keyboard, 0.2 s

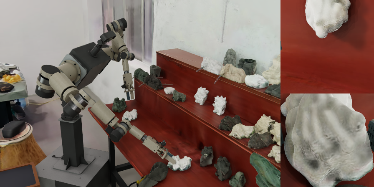R 175 829 1279, 81 49 -33, -16 -35 -92, 68. L -67 741 1907, 15 92 -36, -35 39 85, 75. Camera 861, 0 34 94, 100 0 0

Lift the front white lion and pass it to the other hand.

R> a1 w2 x41
